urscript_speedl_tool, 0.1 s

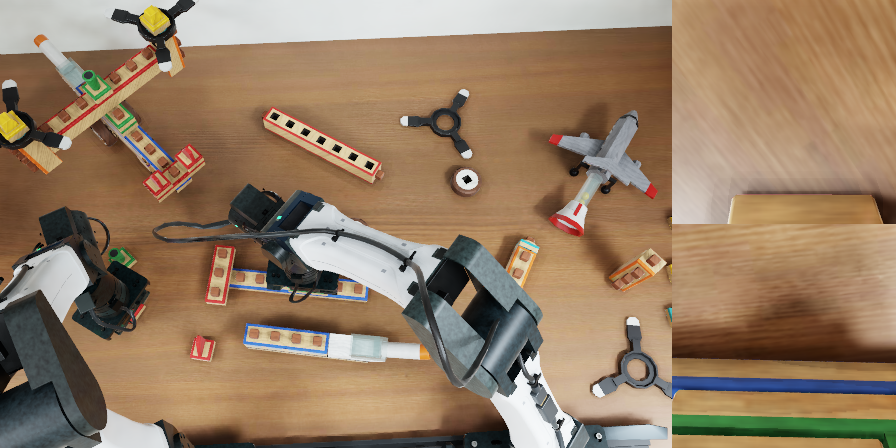R -50 853 237, -1 100 1, 100 1 -10, 63. L -332 879 197, 1 100 -1, 48 1 88, 32. Camera 893, -1 93 36, 100 1 0

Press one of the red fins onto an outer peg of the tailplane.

speedl(in_tool([0.000, 0.000, 0.000, 0.00, 0.00, 0.00]), a=5) # right
rq_move(195) # right
speedl(in_tool([0.025, 0.051, -0.176, -0.10, 0.17, 0.15]), a=5) # left
rq_move(255) # left
